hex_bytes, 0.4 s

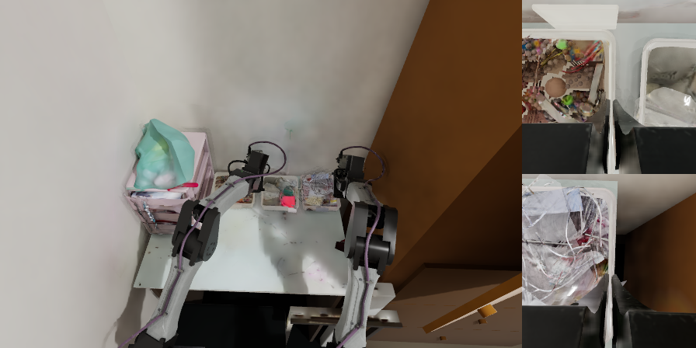R 296 833 651, 2 72 69, 100 0 -3, 3. L -33 830 678, 2 71 70, 100 1 -3, 3. Camera 868, 0 74 67, 100 1 0

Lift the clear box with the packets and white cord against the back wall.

8157F27F58088177FFC3E8277FC80980A8207F7D11
